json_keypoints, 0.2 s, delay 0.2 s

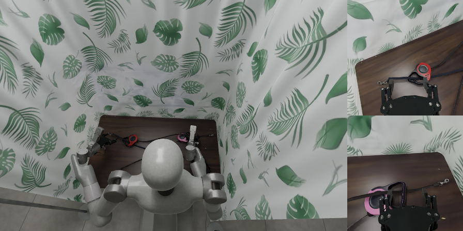R 445 -183 89, 78 -16 -61, -12 -99 11, 71. L 368 407 193, 74 -36 -57, -43 -90 0, 71. Camera -143 -15 1388, 51 -1 -86, 2 -100 2
{"right": {"points": [352.1, -164.1, 162.1, 450.7, -138.4, 84.1, 440.2, -227.9, 94.1]}, "left": {"points": [279.1, 449.7, 261.0, 348.7, 366.2, 193.0, 388.0, 447.9, 193.2]}}

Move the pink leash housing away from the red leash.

{"right": {"points": [318.0, -143.7, 156.1, 407.9, -122.7, 67.1, 398.3, -211.5, 82.6]}}
